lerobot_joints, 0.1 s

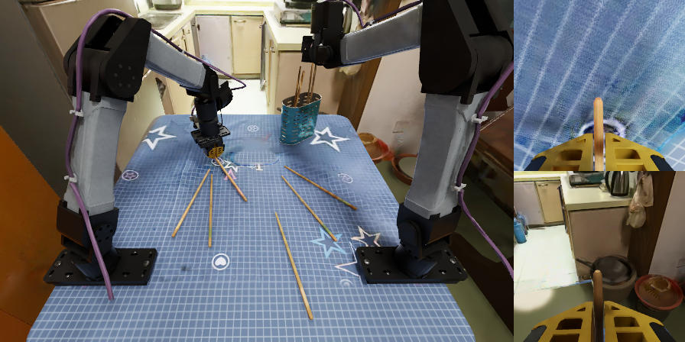R joints 21 107 82 13 32 6, 548 -192 294, 97 -19 -17, -20 -98 -1, 3. L joints -26 122 88 -52 0 -55, 368 134 24, 5 -1 -100, 49 -87 4, 3. Camera -237 4 478, 76 -1 -66, -1 -100 0
{"right_j1.pos": 21.3, "right_j2.pos": 106.6, "right_j3.pos": 82.2, "right_j4.pos": 13.2, "right_j5.pos": 32.2, "right_j6.pos": 6.3, "right_grip.pos": 3, "left_j1.pos": -25.6, "left_j2.pos": 122.2, "left_j3.pos": 87.5, "left_j4.pos": -52.3, "left_j5.pos": -0.3, "left_j6.pos": -55.4, "left_grip.pos": 3}

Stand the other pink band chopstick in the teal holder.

{"right_j1.pos": 22.0, "right_j2.pos": 110.6, "right_j3.pos": 77.7, "right_j4.pos": 23.2, "right_j5.pos": 33.4, "right_j6.pos": 6.4, "right_grip.pos": 0, "left_j1.pos": -27.6, "left_j2.pos": 117.0, "left_j3.pos": 90.5, "left_j4.pos": -52.3, "left_j5.pos": -3.3, "left_j6.pos": -53.1, "left_grip.pos": 0}
